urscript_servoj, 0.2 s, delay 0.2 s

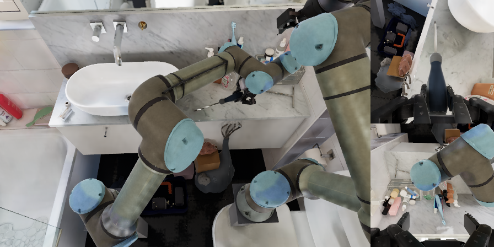R joints -71 -58 -93 -90 80 17, 374 -362 529, 51 2 -86, -2 100 1, 88. L joints -141 -130 -62 -86 115 20, 433 -271 147, 26 38 -89, 91 22 36, 34. Camera -199 -24 959, 52 -1 -85, -4 -100 -1
servoj([-1.2312, -1.0160, -1.6166, -1.5723, 1.4032, 0.2938]) # right
rq_move(0) # right
servoj([-2.4696, -2.2685, -1.0870, -1.5093, 2.0143, 0.3487]) # left
rq_move(157) # left

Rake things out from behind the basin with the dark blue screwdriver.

servoj([-2.4698, -2.2629, -1.0767, -1.5193, 2.0103, 0.3134]) # left
rq_move(254) # left
